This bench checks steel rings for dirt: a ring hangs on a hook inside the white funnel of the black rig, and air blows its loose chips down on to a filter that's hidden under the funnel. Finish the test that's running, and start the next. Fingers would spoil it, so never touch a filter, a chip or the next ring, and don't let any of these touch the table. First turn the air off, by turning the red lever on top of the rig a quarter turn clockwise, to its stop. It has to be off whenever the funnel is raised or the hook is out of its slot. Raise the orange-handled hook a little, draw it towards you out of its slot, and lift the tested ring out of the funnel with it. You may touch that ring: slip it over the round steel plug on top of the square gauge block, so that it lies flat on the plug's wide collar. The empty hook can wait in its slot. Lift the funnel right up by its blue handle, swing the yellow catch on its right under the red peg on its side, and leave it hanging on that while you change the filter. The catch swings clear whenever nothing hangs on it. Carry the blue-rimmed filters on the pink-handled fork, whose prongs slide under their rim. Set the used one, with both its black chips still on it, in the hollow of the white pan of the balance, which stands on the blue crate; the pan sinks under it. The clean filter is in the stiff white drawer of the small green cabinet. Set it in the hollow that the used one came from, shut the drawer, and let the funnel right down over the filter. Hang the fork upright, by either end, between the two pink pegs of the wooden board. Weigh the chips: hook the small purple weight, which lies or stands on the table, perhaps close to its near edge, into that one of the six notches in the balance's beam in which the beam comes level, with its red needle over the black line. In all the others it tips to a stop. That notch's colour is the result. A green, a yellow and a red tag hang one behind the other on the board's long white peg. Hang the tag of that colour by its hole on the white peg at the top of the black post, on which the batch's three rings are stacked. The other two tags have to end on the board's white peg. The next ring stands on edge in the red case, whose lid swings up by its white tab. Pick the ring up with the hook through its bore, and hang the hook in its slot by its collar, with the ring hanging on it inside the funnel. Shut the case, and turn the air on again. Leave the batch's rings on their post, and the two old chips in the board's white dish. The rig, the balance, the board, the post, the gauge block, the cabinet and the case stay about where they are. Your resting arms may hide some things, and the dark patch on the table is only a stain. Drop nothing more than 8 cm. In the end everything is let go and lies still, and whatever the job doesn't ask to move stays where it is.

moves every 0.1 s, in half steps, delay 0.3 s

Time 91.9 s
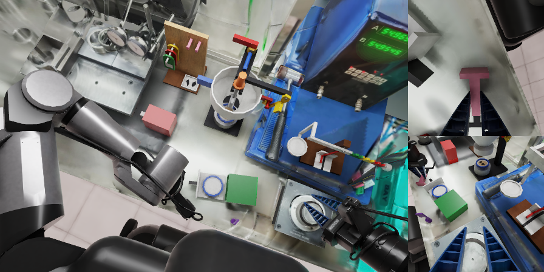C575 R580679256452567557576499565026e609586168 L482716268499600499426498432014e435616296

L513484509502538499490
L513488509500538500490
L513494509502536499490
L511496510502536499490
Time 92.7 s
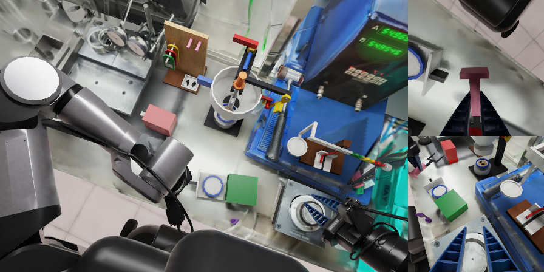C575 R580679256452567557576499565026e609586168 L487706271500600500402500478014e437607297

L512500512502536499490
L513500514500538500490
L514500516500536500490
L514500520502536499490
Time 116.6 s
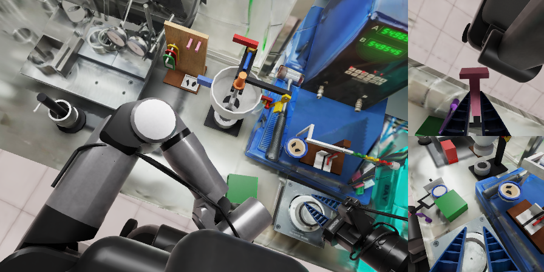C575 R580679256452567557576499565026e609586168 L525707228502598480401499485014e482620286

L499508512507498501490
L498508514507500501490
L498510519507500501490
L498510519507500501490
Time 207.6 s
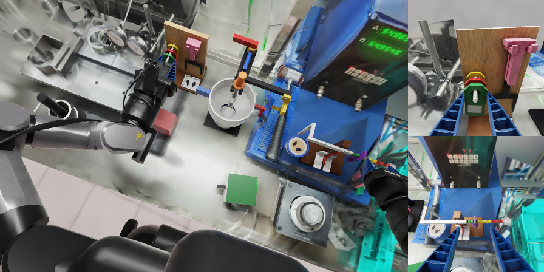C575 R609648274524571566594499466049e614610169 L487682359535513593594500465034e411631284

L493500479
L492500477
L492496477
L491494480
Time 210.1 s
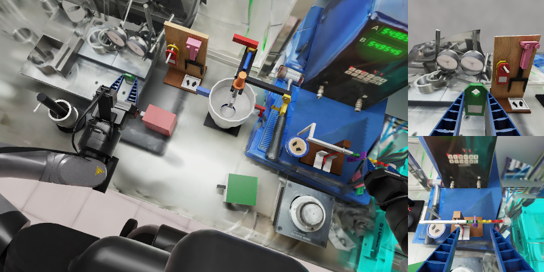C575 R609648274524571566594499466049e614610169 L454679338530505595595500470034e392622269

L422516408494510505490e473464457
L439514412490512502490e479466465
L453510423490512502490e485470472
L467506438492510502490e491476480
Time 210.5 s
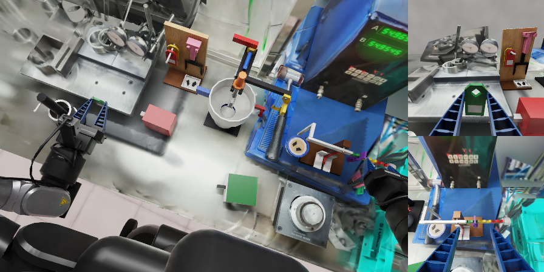C575 R609648274524571566594499466049e614610169 L437682322534506594594501465034e385617260

L479504464495506503490e495486489
L491504485e497494495
L497502495
hold
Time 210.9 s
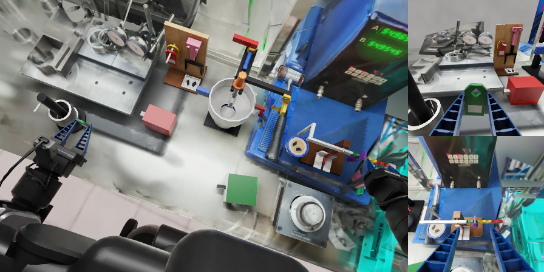C575 R609648274524571566594499466049e614610169 L429683307542512590591499458034e382611255

hold
hold
L486500502e499498498
L448496507502498499490e498488496
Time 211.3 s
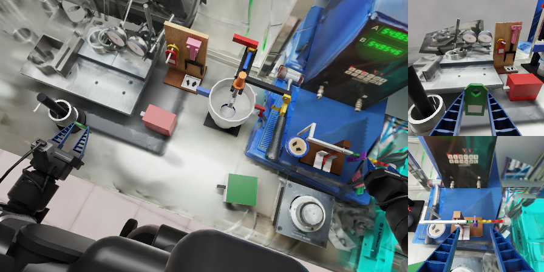C575 R609648274524571566594499466049e614610169 L428683307542513590591500458034e382610254

L405488509e497478493
L382478507e498468490
L381468505e498466492
L402466504500502504490e499470494
L438476500e500480496
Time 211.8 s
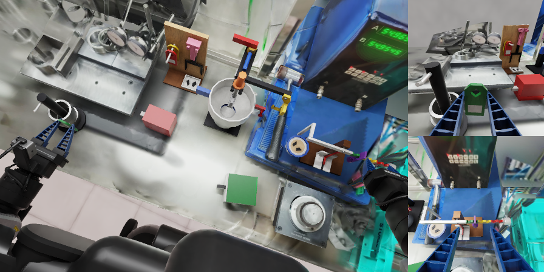C575 R609648274524571566594499466049e614610169 L415681308541511590591498459034e382607253

L475490498e499492498
L497498499
hold
hold
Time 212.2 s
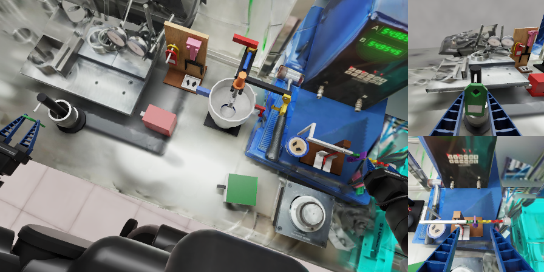C575 R609648274524571566594499466049e614610169 L398676309542513590591500458034e382602252

hold
L504500509499502498490
L509502515
L510500522
L510500522
L508500518
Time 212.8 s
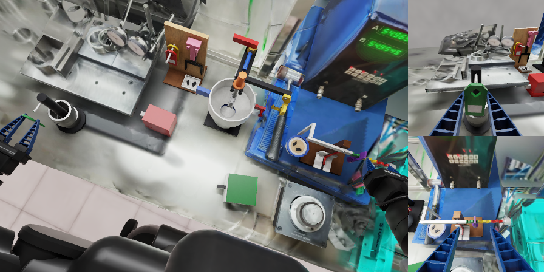C575 R609648274524571566594499466049e614610169 L399676310543513590590499457034e382602252

L507500514
L506500513
L507500514
L508500516
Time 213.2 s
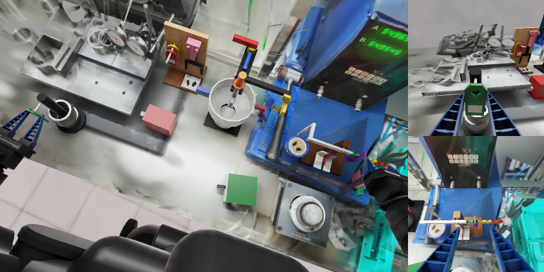C575 R609648274524571566594499466049e614610169 L401676313543513589590499457034e382602253

L508498516
L505498515
L505500515
L503504512
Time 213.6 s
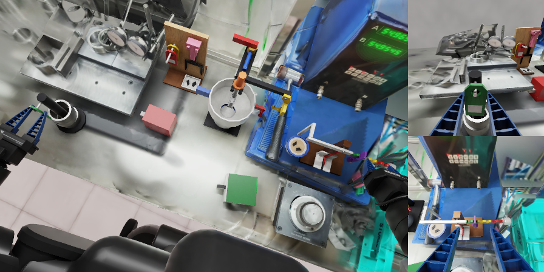C575 R609648274524571566594499466049e614610169 L402677316543513589590499457034e382602253

L503508505
L501508502502500499514
L499502503502500499512
L499500503500500500509
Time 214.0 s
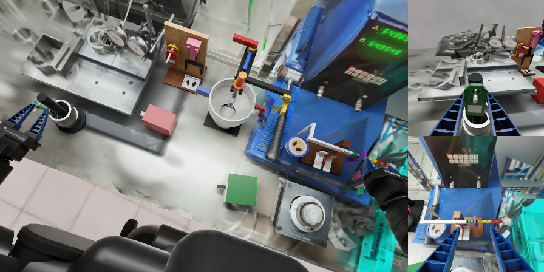C575 R609648274524571566594499466049e614610169 L403677318543513589590499457034e382602254

hold
hold
hold
hold
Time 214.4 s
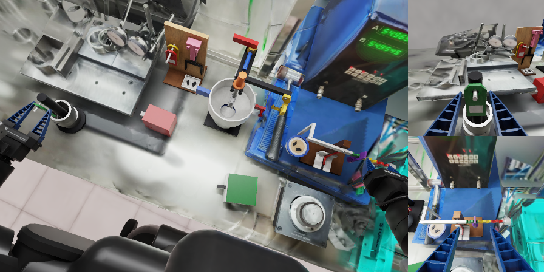C575 R609648274524571566594499466049e614610169 L403678318543512589590499457044e382603254

hold
L497500493
L494500487
L492502484
L492504484
L493504486
L494504487
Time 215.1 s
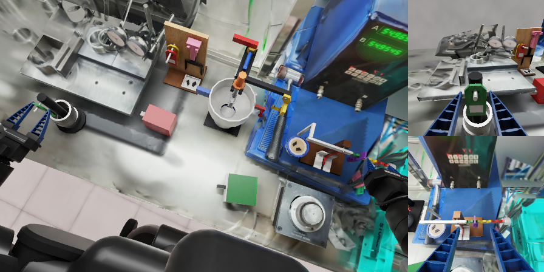C575 R609648274524571566594499466049e614610169 L403677317543512590590499457044e382603253

L496504486
L496504486
L496504486
L495504489
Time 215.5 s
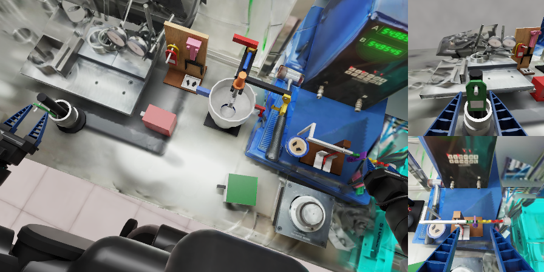C575 R609648274524571566594499466049e614610169 L401677315543512590590499457044e382603253

L495504489
L497504488
L497504488
L497504488
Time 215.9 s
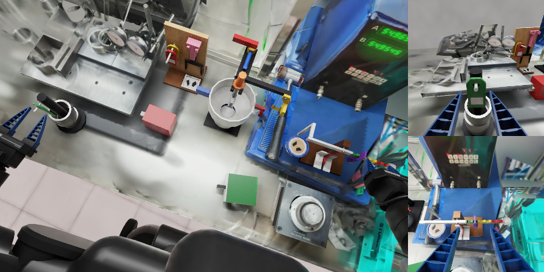C575 R609648274524571566594499466049e614610169 L401677314543512590590500457044e382604253

L494504487
L494504487
L497504488
L498504490
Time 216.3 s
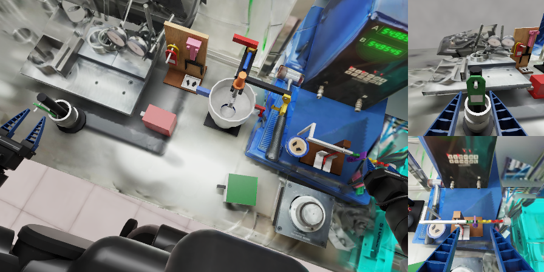C575 R609648274524571566594499466049e614610169 L400677312543512590590499457044e382604252

L499504494
L500504496
L500502496
L500502496
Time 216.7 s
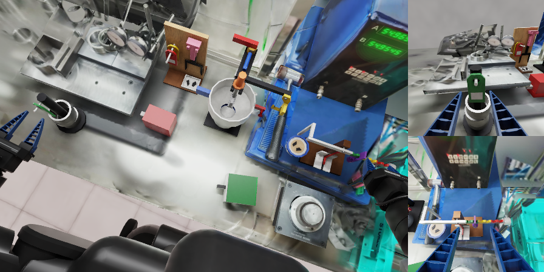C575 R609648274524571566594499466049e614610169 L399677311543512590590499457044e381604252

L498502496
hold
hold
hold
hold
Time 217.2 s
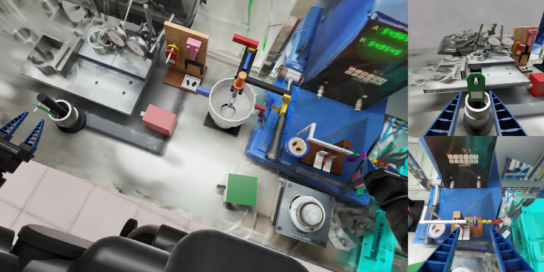C575 R609648274524571566594499466049e614610169 L399678311543512590590499457044e381604252

L497500495500500500484
L495500489500500500484
L494500487500500500491
L495498489
L495498489
L496500491
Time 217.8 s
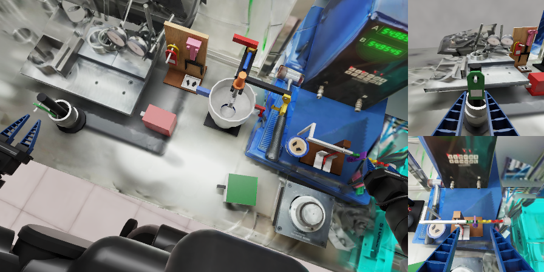C575 R609648274524571566594499466049e614610169 L399678309543512590590499457029e381604252

L495500494
L495500494
L497500493
L497500493
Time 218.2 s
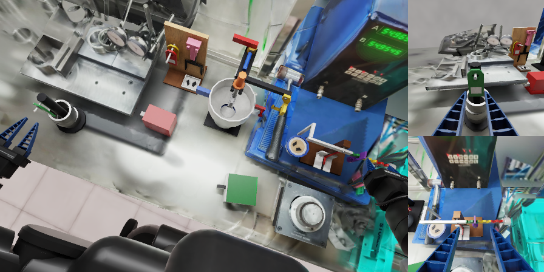C575 R609648274524571566594499466049e614610169 L398677307543512590590499457028e381604252

L497498493
L497500493
L497500493
L497500493
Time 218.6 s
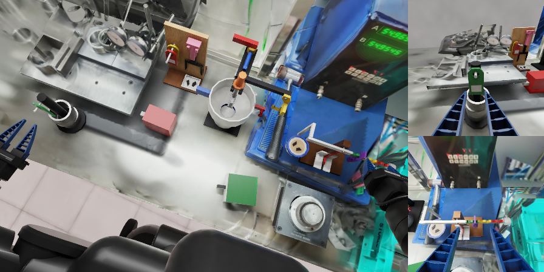C575 R609648274524571566594499466049e614610169 L397677306543512590590499457028e381604251

L497500493
L497500493
L496498495
L496500497
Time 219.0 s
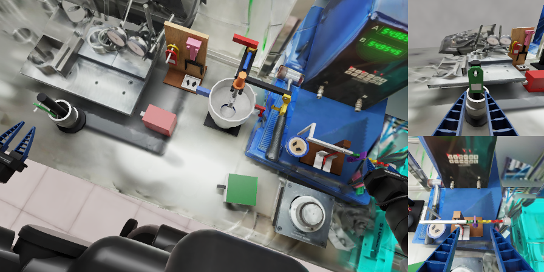C575 R609648274524571566594499466049e614610169 L396677304543512590590499457028e381605251

hold
hold
hold
hold
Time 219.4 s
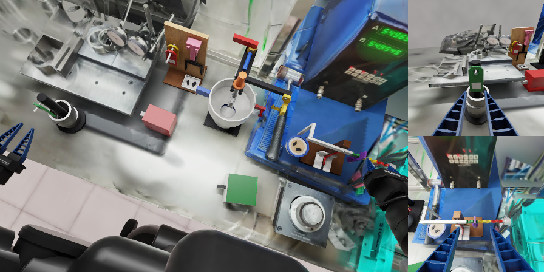C575 R609648274524571566594499466049e614610169 L396677303543512590590499457028e381605251

L512510503494496492500e500502500
L543534507480486472500e501508502
L582558510465478448500e500516504
L615562506456476434500e501520506
L622546501459482440500e501516506
L591522497472490458500e502510504
